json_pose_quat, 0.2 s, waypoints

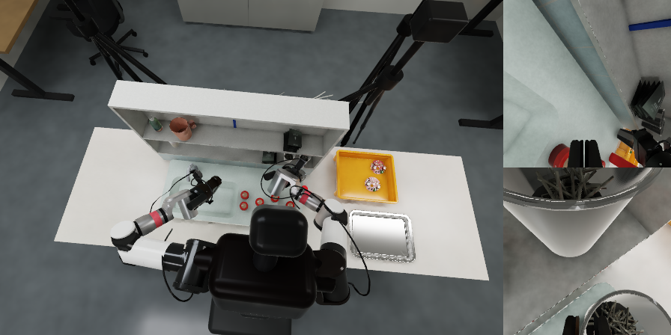R 472 -177 128, 46 -46 -76, -61 -79 11, 9. L 367 239 199, 74 -28 -61, 46 -45 77, 0. Camera 66 49 1331, 32 2 -95, 8 -100 1
{"right": {"position": [0.472, -0.177, 0.128], "rotation": [0.161, 0.893, -0.286, 0.308], "gripper": 0.009}, "left": {"position": [0.367, 0.239, 0.199], "rotation": [0.328, 0.798, 0.411, 0.295], "gripper": 0.000}}

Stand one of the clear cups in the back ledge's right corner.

{"right": {"position": [0.471, -0.175, 0.127], "rotation": [0.160, 0.893, -0.285, 0.309], "gripper": 0.000}, "left": {"position": [0.367, 0.238, 0.198], "rotation": [0.329, 0.797, 0.414, 0.291]}}
